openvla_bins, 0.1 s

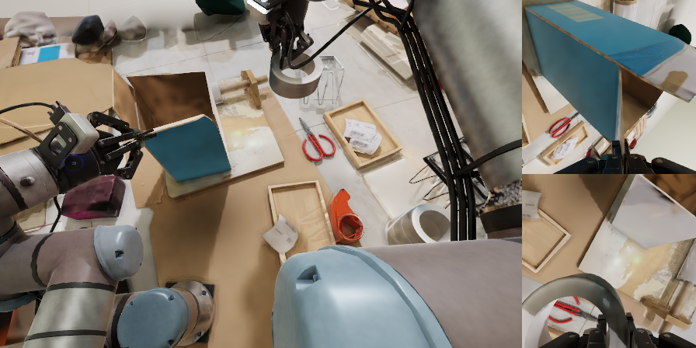R 44 -265 558, -4 35 94, -73 -65 21, 21. L -225 -79 478, 54 -44 72, -27 -90 -35, 3. Camera 760, -3 -42 -91

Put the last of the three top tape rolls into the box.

98 131 124 128 122 117 0 128 128 128 128 128 128 1
